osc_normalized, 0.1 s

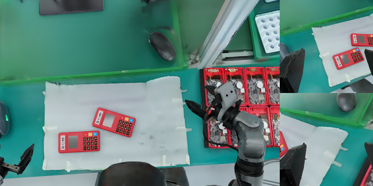R 276 -187 93, 64 63 -44, 53 -78 -33, 79. L 160 285 238, 74 -29 -61, -34 -94 5, 80. Camera 98 -5 939, 22 -1 -97, -7 -100 0

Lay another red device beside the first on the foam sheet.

[-0.078, -0.133, 0.034, -0.084, 0.007, -0.046, -1.00, 0.000, 0.000, 0.000, 0.000, 0.000, 0.000, -1.00]
